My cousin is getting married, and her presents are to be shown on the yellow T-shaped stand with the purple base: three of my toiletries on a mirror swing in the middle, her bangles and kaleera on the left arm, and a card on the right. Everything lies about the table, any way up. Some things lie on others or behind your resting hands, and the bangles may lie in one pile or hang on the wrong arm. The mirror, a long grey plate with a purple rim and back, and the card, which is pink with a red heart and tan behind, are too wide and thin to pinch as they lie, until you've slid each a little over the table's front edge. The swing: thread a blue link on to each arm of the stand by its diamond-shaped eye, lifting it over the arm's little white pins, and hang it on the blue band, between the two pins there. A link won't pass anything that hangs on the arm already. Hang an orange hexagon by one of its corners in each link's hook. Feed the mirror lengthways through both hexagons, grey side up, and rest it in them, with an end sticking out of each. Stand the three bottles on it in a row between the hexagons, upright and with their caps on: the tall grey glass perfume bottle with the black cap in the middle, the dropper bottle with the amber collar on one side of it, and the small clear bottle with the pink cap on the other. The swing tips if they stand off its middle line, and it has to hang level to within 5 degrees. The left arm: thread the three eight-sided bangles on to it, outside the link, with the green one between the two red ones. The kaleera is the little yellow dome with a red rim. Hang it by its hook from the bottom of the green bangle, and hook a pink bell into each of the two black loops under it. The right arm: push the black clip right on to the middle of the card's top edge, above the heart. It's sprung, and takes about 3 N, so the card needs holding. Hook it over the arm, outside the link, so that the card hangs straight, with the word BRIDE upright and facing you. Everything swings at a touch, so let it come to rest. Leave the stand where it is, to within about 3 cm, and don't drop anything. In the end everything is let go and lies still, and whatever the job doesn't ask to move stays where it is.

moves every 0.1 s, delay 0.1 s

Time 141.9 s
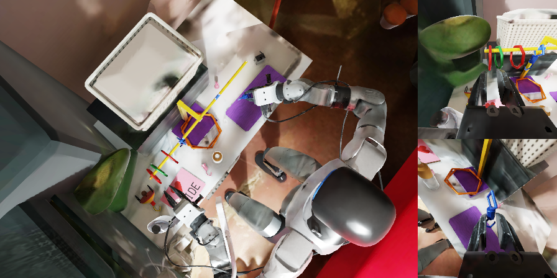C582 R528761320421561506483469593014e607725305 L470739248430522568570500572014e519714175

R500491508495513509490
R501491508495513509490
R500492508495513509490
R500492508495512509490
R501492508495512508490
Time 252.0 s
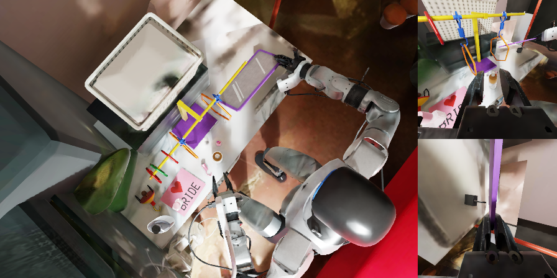C582 R552765353434552554464415539005e616725300 L507751258476525594597499525024e531726172

R494493515506501500496
R492492516506501500496
R494492514505501500496
R493491514505501500496
R493491515505501500496
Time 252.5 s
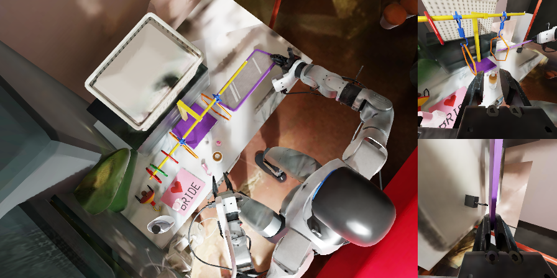C582 R549768355436554554460416537005e612726301 L507751258476525594597499525024e531726172

R494491514506501500496
R496490513505501501496
R497488511504501502496
R498487511504502503496
R498486511504502503496
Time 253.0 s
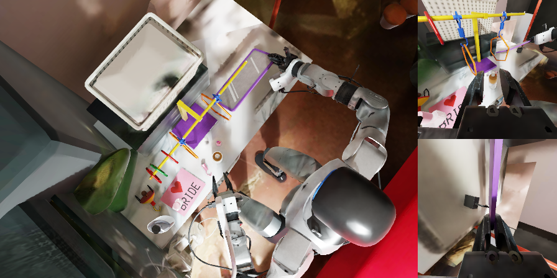C582 R548769356437555554457417535005e610726302 L507751258476525594597499525024e531726172

R498486511504502503496
R498486510504502503496
R497486510504502503496
R497486510504501503496
R497486510504501504496
R498486510504501504496
R498486512504502503496
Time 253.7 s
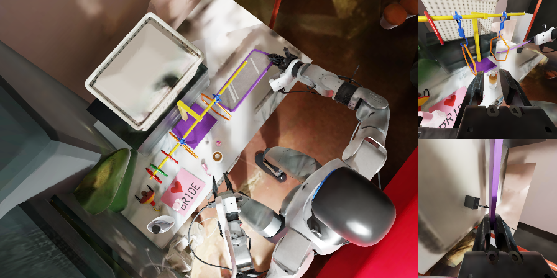C582 R548769356437556554457417535005e610726302 L507751258476525594597499525024e531726172

R498486511504502503496
R499486512504502503496
R498486511504502503496
R498486511504502503496
R499486511504502503496
R498486511504502503496
R498486511504502503496
R498486511504502503496
R498486511504502503496
R498486511504502503496
R499487510503502503496
R499488509503502503496
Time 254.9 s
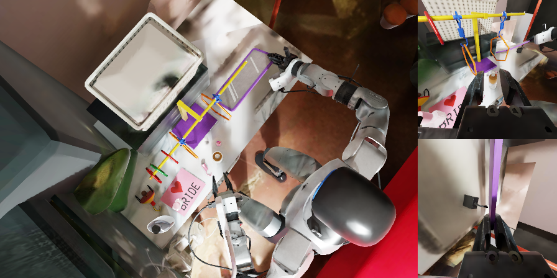C582 R548769356437555555457417534005e610726303 L507751258476525594597499525024e531726172

R499488509503502503496
R499489509503501503496
R498489508503501503496
R499489508503501503496
R498488508503502503496
R498488508503502503496
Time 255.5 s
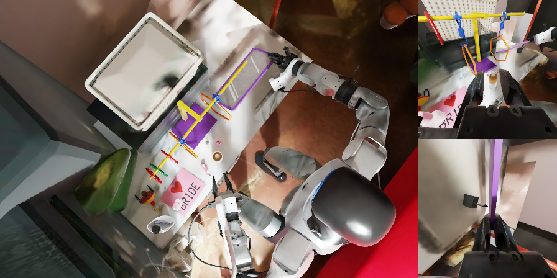C582 R548769356437555555457417534005e610726303 L507751258476525594597499525024e531726172

R498488508503501503496
R498489507503501503496
R498489507503501503496
R499489508503502503496
R498489508503501503496
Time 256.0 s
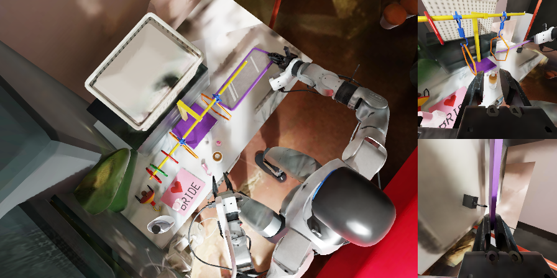C582 R548769356437555555457416534005e610726303 L507751258476525594597499525024e531726172

R498489508503501503496
R498489508503501503496
R498489508503501503496
R498488508503501503496
R499491506503501502496
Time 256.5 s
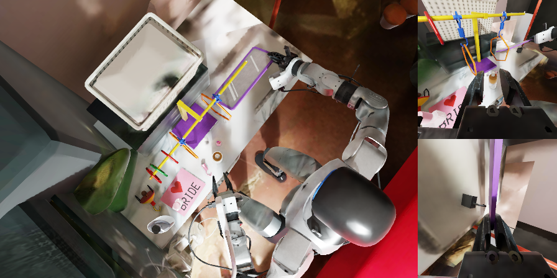C582 R548768357437554555458416534005e610726303 L507751258476525594597499525024e531726172

R499491506502501502496
R499492506502501502496
R499492505
R499492505502501501496
R499492505502501502496
R499492505
R499492505
R499492505
R499492505
R499493505
R499493505
R499493505
R499493505
R499493505
R499494504
R500495503
R500497502
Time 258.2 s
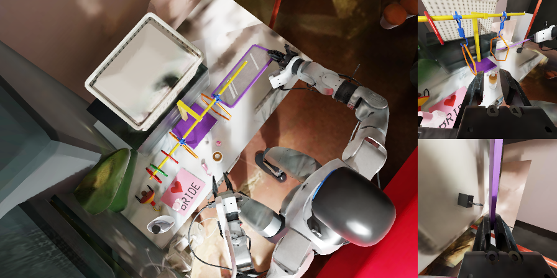C582 R547766358436552556460415533005e610726303 L507751258476525594597499525024e531726172

R500498502
hold
hold
hold
hold
